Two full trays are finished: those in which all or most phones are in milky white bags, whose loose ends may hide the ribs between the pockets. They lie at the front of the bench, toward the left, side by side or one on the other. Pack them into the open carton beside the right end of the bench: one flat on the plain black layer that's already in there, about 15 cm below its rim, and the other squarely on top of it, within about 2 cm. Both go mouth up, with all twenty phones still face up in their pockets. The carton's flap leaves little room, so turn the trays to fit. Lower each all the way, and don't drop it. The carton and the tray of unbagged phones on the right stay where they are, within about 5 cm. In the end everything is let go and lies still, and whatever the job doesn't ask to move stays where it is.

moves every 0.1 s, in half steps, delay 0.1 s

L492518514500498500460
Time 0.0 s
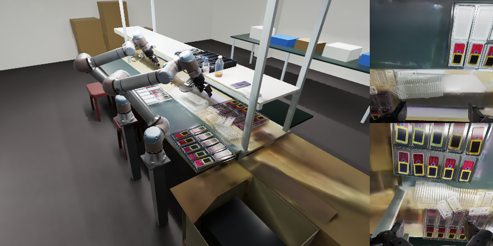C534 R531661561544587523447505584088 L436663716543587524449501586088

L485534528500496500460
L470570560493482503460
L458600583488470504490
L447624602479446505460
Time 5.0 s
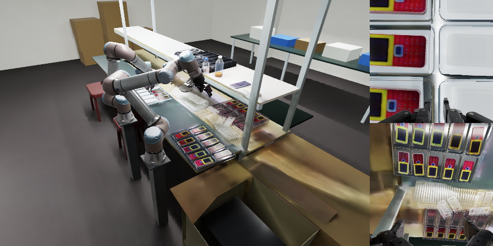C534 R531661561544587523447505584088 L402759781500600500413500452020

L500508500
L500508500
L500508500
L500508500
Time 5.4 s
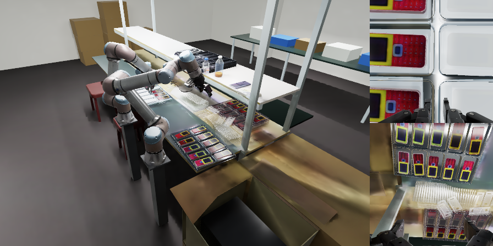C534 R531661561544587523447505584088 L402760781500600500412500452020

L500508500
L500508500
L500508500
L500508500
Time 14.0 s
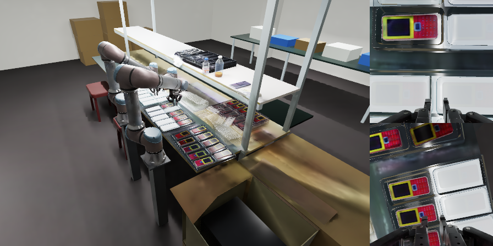C534 R472730649503600506405505468020 L420749749500600500412500452020

R403652640487460505500 L394522704
R418650618490474503500 L404546682
R432648596493484503500 L415568661
R454624565497492500500 L439576614
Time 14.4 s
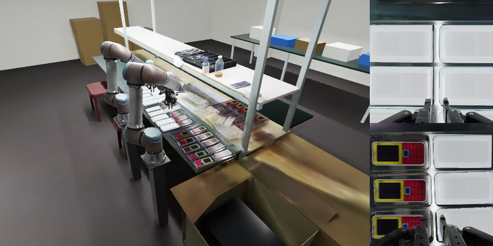C534 R461748664500600501411500454020 L408752772500600500412500452020

R471602541 L459578574
R485568521 L475558541
R492542511 L488540521
R495524504 L493522510
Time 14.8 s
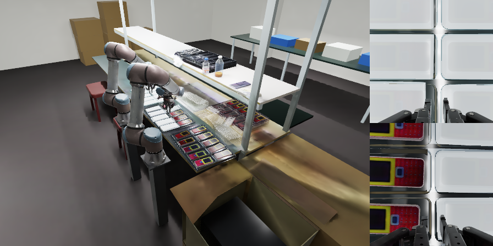C534 R458759669500600500412500452020 L403761781500600500412500452020

R497514500 L497512505
R498508499 L498506503
R498504499 L499504502
hold
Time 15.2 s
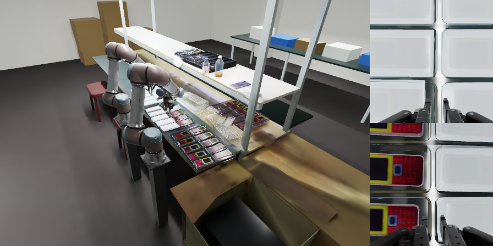C534 R457760670500600500412500452020 L403762781500600500412500452020

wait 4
R502502501 L498500499
R502504501 L497502500
R502506501500502500500 L496502499
R502506501 L496504499
R502506501 L494504498
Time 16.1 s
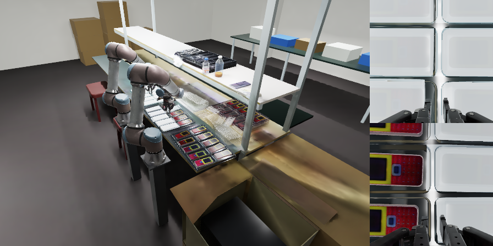C534 R457761670500600500412500453020 L403762781500600500412500452020

R503508500 L495506497
R503508500500504500500 L495506497
R503508500 L495504497
R503508500 L497506498
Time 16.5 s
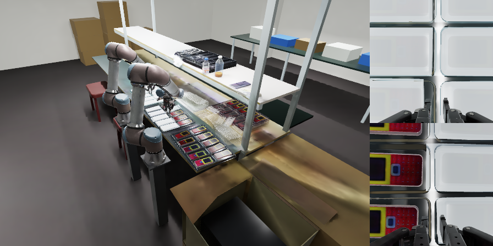C534 R457762670500600500412500453020 L402763781500600500412500452020

R503508500 L497506498
R502508501 L498508499
R503508502 L497508500
R503508502 L497508500
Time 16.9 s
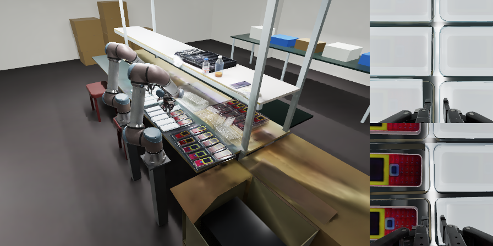C534 R457763670500600500411500454020 L402763781500600500412500452020

R503508500 L499510502
R503508500 L500510500
R503508500 L500510500
R503508500 L500508500
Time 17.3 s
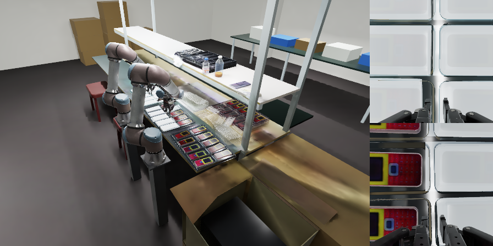C534 R457764670500600500411500454020 L402764781500600500412500452020

R503508500 L500508500
R503508500 L500508500
R503508500 L498508499
R503508500 L498510499
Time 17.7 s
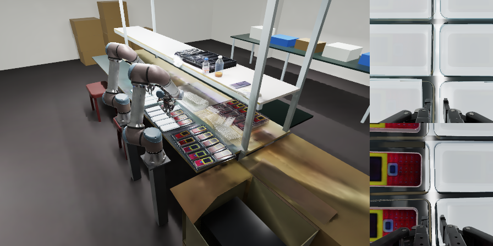C534 R457765670500600500411500454020 L402765781500600500412500452020

R502508501 L498510499
R502508501 L500508500
R502508501 L500506500
R503508500
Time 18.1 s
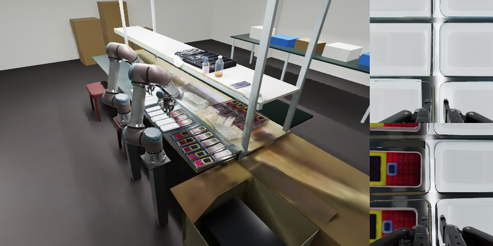C534 R457766670500600500411500454020 L402766781500600500412500452020

R503508500
R503508500
R503508500
R502508501
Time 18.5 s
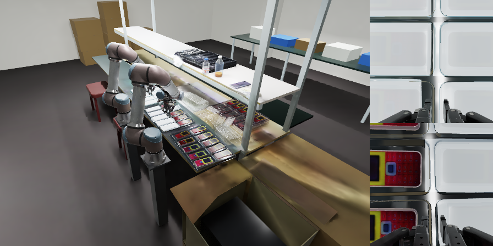C534 R457767670500600500411500454020 L402766781500600500412500452020

R502508501
R502508501
R503508500
R503508500
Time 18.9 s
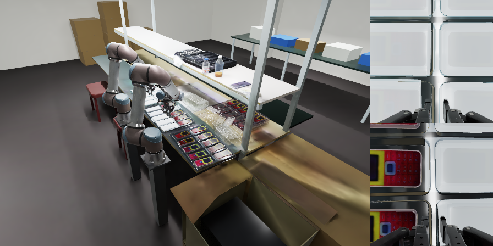C534 R457767670500600500411500454020 L402766781500600500412500452020

R503510500
R503510500
R500500500
hold
R500498500
R498496499
R498494499
R498494499
R500492500
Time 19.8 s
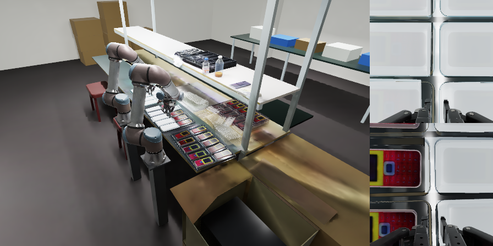C534 R457768669500600500411500454020 L402766781500600500412500452020

R500492503
R500492503
R502494504
R500494503
